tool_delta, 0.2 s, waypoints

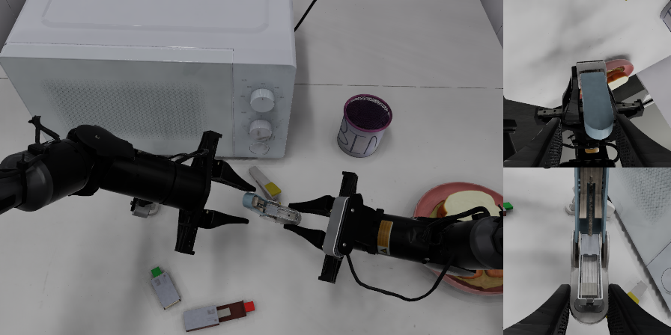R 82 605 316, -82 41 39, 25 -35 90, 27. L -3 540 304, 80 59 8, 20 -40 89, 39. Camera 708, 2 83 56, 100 -2 0

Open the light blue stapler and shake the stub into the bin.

R492582489470497565487 L518471445516511533501
